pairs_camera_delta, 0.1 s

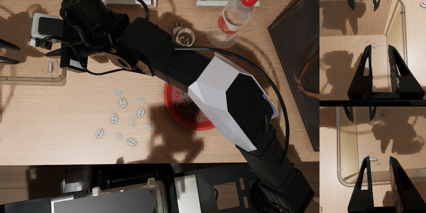R -215 -117 686, -81 1 59, 8 -99 13, 23. L -286 -101 673, 65 10 75, -2 99 -11, 21. Camera 850, 8 -11 -99

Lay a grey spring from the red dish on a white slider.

R: position x=+37 y=+4 z=-6 rotation rx=+0.1 ry=+4.4 rz=+0.1 grip=+1 | L: position x=+11 y=+25 z=-13 rotation rx=+0.0 ry=-0.7 rz=+3.4 grip=+1
